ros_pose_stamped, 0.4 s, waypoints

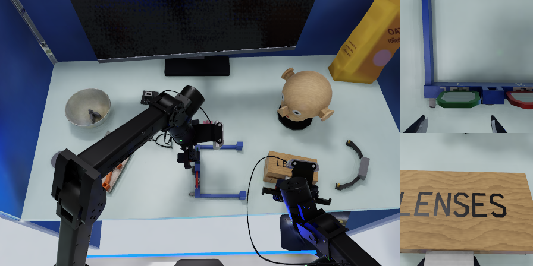R 249 -270 64, 68 -15 -72, -22 -98 -1, 36. L 350 2 86, -1 -28 -96, -100 2 0, 55. Camera -4 -5 864, 46 -1 -89, -2 -100 0
right_pose: {position: {x: 0.2492, y: -0.2703, z: 0.0637}, orientation: {x: 0.921, y: -0.105, z: 0.373, w: 0.039}}
right_gripper: {position: 0.0361}
left_pose: {position: {x: 0.3498, y: 0.0017, z: 0.0856}, orientation: {x: 0.694, y: -0.706, z: 0.097, w: 0.101}}
left_gripper: {position: 0.0545}

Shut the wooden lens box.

right_pose: {position: {x: 0.2489, y: -0.2711, z: 0.0563}, orientation: {x: 0.921, y: -0.105, z: 0.372, w: 0.041}}
right_gripper: {position: 0.0334}
left_pose: {position: {x: 0.3498, y: 0.0018, z: 0.0854}, orientation: {x: 0.694, y: -0.706, z: 0.097, w: 0.101}}
left_gripper: {position: 0.0535}
